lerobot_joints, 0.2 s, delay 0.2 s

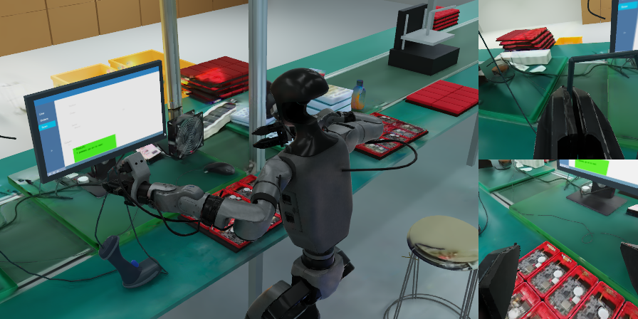R joints -10 -76 -8 -57 94 27 -13, 238 -52 245, 65 72 -25, 74 -68 -2, 79. L joints 56 66 77 -6 -77 16 -9, 223 466 302, 94 34 -6, 32 -93 -16, 3. Camera -796 1013 958, 64 -61 -47, -69 -72 0
{"right_j1.pos": -10.2, "right_j2.pos": -76.4, "right_j3.pos": -8.1, "right_j4.pos": -57.0, "right_j5.pos": 93.7, "right_j6.pos": 27.0, "right_j7.pos": -13.5, "right_grip.pos": 99, "left_j1.pos": 55.8, "left_j2.pos": 66.2, "left_j3.pos": 77.2, "left_j4.pos": -5.8, "left_j5.pos": -76.8, "left_j6.pos": 15.7, "left_j7.pos": -8.9, "left_grip.pos": 3}

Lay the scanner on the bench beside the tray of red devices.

{"right_j1.pos": 1.3, "right_j2.pos": -73.3, "right_j3.pos": -17.3, "right_j4.pos": -56.4, "right_j5.pos": 88.4, "right_j6.pos": 27.0, "right_j7.pos": -8.1, "right_grip.pos": 100, "left_j1.pos": 53.9, "left_j2.pos": 69.1, "left_j3.pos": 72.9, "left_j4.pos": 0.4, "left_j5.pos": -76.4, "left_j6.pos": 14.9, "left_j7.pos": -7.2, "left_grip.pos": 0}
